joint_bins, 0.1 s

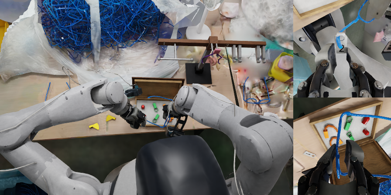R joints -117 96 113 -115 -57 -15 -29, 336 -39 119, 3 27 -96, 19 94 27, 17. L joints -16 -37 19 -118 -62 34 -52, 283 75 159, -22 -50 -84, -7 -85 53, 20. Camera 45 54 1144, 34 0 -94, 2 -100 0

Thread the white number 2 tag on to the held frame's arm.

128 128 128 128 128 128 128 0 131 127 128 129 126 126 130 0
